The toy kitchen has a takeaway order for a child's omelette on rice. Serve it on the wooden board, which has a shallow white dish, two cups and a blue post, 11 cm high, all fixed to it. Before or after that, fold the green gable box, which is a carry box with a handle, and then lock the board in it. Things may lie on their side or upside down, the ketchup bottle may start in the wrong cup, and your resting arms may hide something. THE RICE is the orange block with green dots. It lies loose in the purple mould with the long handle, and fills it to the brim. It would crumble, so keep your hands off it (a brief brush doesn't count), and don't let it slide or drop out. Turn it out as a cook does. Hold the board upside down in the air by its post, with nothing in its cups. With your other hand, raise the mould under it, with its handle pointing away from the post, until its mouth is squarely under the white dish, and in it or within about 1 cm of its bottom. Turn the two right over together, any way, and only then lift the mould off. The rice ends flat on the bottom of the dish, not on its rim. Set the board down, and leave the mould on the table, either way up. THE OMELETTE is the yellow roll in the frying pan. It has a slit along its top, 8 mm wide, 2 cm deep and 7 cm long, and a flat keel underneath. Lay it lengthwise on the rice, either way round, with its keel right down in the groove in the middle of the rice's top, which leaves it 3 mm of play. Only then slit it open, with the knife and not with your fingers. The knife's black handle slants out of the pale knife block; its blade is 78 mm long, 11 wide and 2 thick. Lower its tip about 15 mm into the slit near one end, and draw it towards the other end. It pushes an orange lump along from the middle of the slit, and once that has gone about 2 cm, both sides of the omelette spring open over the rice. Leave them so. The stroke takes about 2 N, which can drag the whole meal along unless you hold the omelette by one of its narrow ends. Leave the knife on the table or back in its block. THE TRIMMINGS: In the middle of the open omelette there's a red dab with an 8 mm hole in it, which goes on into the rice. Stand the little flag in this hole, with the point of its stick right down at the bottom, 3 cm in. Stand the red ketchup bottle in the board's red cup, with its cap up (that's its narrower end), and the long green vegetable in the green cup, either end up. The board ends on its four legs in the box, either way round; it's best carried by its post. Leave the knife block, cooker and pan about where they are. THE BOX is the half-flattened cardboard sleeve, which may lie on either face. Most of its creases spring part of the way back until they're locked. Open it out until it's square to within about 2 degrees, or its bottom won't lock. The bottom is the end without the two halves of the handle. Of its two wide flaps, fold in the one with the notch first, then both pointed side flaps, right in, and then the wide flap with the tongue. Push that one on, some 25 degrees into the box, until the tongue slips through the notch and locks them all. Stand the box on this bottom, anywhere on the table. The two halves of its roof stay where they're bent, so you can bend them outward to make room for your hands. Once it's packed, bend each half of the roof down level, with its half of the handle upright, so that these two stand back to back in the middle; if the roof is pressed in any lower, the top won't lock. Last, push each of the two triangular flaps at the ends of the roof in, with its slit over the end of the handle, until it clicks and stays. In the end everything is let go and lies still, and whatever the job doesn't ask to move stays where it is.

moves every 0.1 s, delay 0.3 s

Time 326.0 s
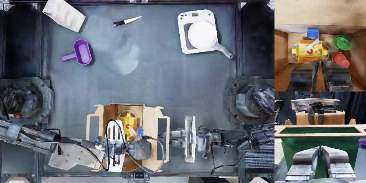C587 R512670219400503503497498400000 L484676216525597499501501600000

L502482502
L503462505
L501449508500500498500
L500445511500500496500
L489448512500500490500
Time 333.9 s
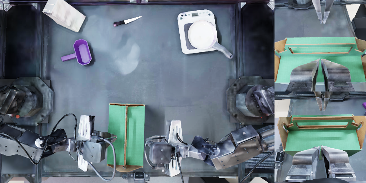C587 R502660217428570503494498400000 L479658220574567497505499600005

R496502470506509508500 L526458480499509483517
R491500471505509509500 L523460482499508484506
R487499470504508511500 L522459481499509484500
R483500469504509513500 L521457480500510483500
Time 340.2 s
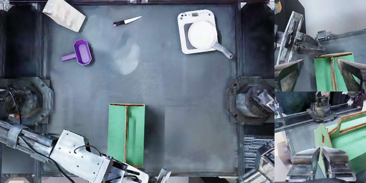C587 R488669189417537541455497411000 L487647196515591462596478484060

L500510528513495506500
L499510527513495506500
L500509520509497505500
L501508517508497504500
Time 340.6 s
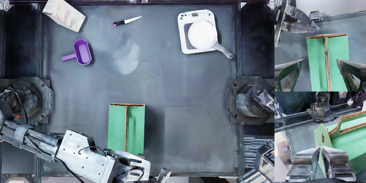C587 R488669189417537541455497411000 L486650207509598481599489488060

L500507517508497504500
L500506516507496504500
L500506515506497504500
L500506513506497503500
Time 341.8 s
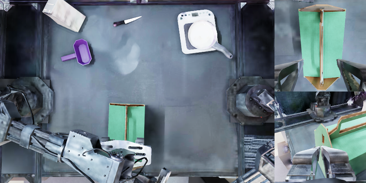C587 R488669189417537541455497411000 L485651218503600499600497496060

L501505503
L501505503
L500503502
L500502502
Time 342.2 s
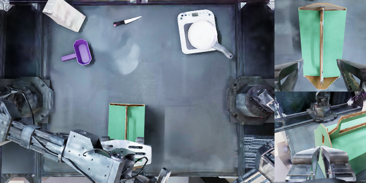C587 R488669189417537541455497411000 L485651219502600501600498496060

hold
hold
hold
L500511500
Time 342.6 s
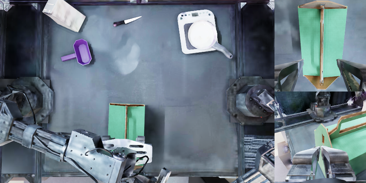C587 R488669189417537541455497411000 L485652219502600501600498497060

L500520501
L501529501
L500531500
L499524500499500499475
L499516499499500499475
L499512500499500498485
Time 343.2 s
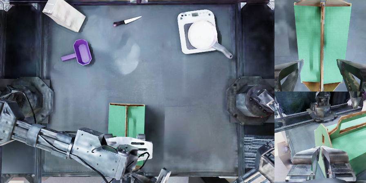C587 R488669189417537541455497411000 L486662220500600502600501497060

L499512500
L499508500
L499504500
L499502500
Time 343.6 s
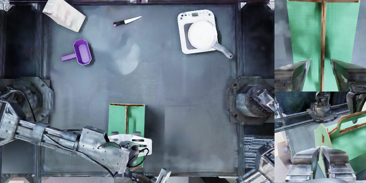C587 R488669189417537541455497411000 L486669220499600502600501497035

L499502500
hold
L499499500
L498498500499501499465
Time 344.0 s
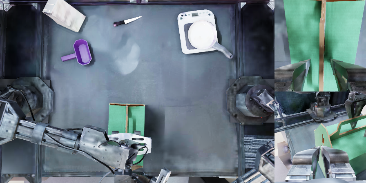C587 R488669189417537541455497411000 L486673220500600501600500497035

L499497500499501499465
L499496500499500499479
L500496500500500499495
L500497500
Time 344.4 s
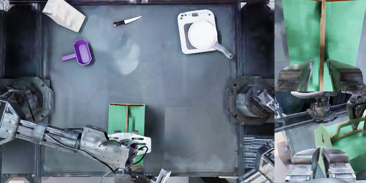C587 R488669189417537541455497411000 L486673220500600501600500497013

L499498500
L499498500500500500526
L500498500500500500526
L500498500500500500519
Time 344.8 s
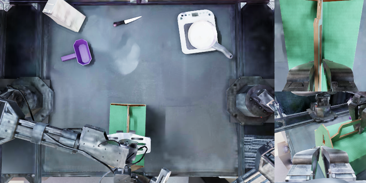C587 R488669189417537541455497411000 L485673220500600501600500497005

hold
hold
hold
hold
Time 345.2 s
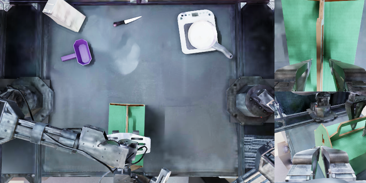C587 R488669189417537541455497411000 L485673220500600501600500497030

L500483499
L500465499
L500460513
L501461526
L502472538
L502482542
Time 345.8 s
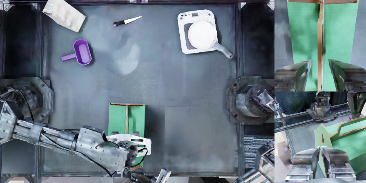C587 R488669189417537541455497411000 L485664220500600501600500496030

L502490535
L502494534
L502497536500501499500
L501498533
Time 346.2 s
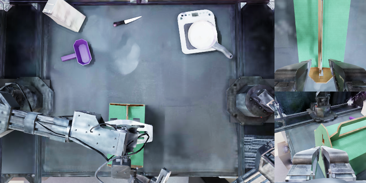C587 R488669189417537541455497411000 L486658232500600501600500497030

L500508530
L500516524
L500519519
L500515514
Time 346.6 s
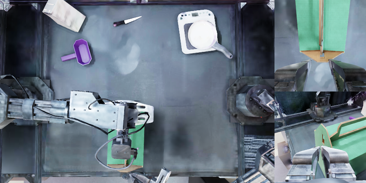C587 R488669189417537541455497411000 L486656246501600501600499497030

L499514507
L499515502
L499515500
L499513500
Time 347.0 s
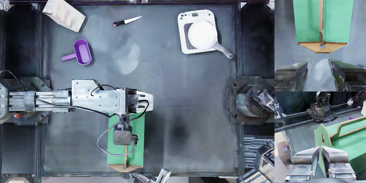C587 R488669189417537541455497411000 L487661251501600501600499497030

L499512501
L498511501
L498511501
L498511501
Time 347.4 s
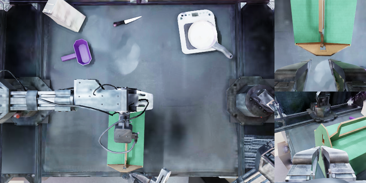C587 R488669189417537541455497411000 L487665251501600501600499497030

L498508501
L498505500
L498503501
L498502500
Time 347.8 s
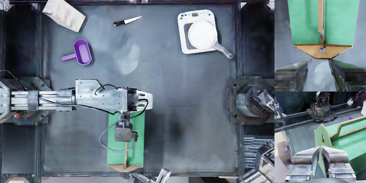C587 R488669189417537541455497411000 L487668251501600501600499496030

L498502500
L498502500
L499502500
hold
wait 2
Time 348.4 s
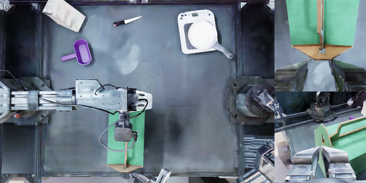C587 R488669189417537541455497411000 L487669251501600501600499496030

R500498502 L501499497
R501497503 L500498494
R501496506 L500497491
R501495509 L500495489
R501498512 L501494487
R502500511 L501494486
R502501512 L501496486
R502501511 L502496486
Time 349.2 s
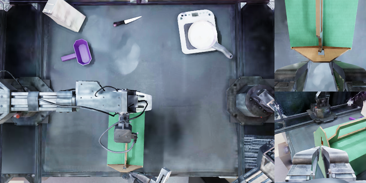C587 R488667191417537541454496411000 L486668249500600501600500496030

R501502511 L502497486
R501504511 L502498483
R501505512 L501499482
R501505512 L501500486
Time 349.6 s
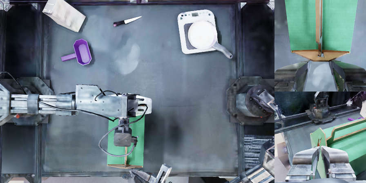C587 R488667193416537541455497411000 L486668248500600502600500497030

R501505510 L502499491
R501503508 L501499493
R501504507 L501499493
R501504507 L501499493
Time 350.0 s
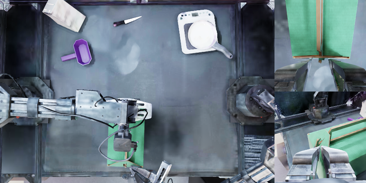C587 R488668195416537540455497411000 L486668245500600502600500496030

R500503501 L501498499
R500501497 L501497504
R500500495 L501496507
R499502492 L502497509
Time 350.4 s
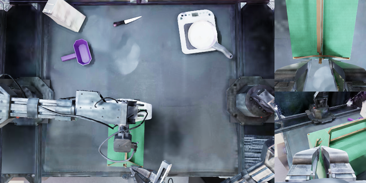C587 R488668195416537540456496410000 L486668244500600501600500496030

R500505490 L502499510
R500507488 L502500512
R500507487 L502500511
R501508485 L502500512
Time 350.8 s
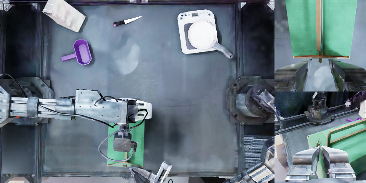C587 R488666195417537542454496411000 L486668245500600501600500496030

R501507487 L501501510
R501506489 L501501508
R501505491 L501501505
R502505492 L500501504
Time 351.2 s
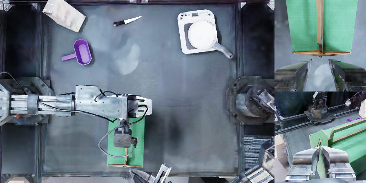C587 R487667193417537542453496412000 L486668248501600501600499496030

R502506491 L500501504
R501505492 L500501504
R502505493 L500501503
R501502497 L500501502
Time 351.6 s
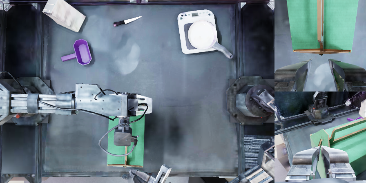C587 R487667192417537542453496412000 L487668248501600501600499496030

R500501498
hold
hold
hold
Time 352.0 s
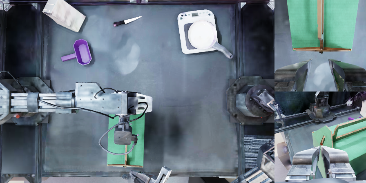C587 R488668191417537542454497411000 L487668249501600501600499496030

R512495494 L500485499
R524490488 L499471500
R522490488 L500473500
R525486498500492499500 L496471503498496498500
R527485511501486498500 L492467506496492496500
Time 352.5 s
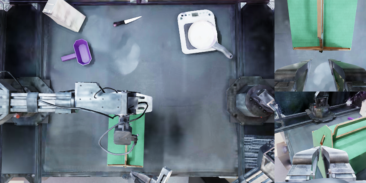C587 R490668189417537542454498411000 L486664249500600501600500496030

R521486513501488499500 L493470506496493496500
R521488517501486499500 L489475509494489493500
R524492522501482499500 L484481511492485492500
R526490530499480499540 L480484515490482491532
